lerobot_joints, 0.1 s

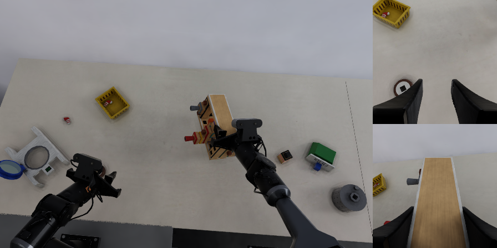R joints 20 89 -45 -53 -8 70, 395 -151 174, 74 36 -56, 23 -93 -30, 63. L joints -18 55 -26 1 27 -1, 232 216 157, 57 -20 -80, -32 -95 1, 39. Camera 71 -36 966, 39 2 -92, 6 -100 0
{"right_j1.pos": 20.1, "right_j2.pos": 88.5, "right_j3.pos": -45.3, "right_j4.pos": -53.0, "right_j5.pos": -7.9, "right_j6.pos": 70.1, "right_grip.pos": 63, "left_j1.pos": -18.1, "left_j2.pos": 55.5, "left_j3.pos": -25.9, "left_j4.pos": 0.5, "left_j5.pos": 27.1, "left_j6.pos": -1.3, "left_grip.pos": 39}

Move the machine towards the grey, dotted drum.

{"right_j1.pos": 16.7, "right_j2.pos": 87.1, "right_j3.pos": -49.3, "right_j4.pos": -49.4, "right_j5.pos": -5.7, "right_j6.pos": 79.2, "right_grip.pos": 22, "left_j1.pos": -17.8, "left_j2.pos": 55.5, "left_j3.pos": -26.6, "left_j4.pos": 0.2, "left_j5.pos": 27.3, "left_j6.pos": -0.3, "left_grip.pos": 38}
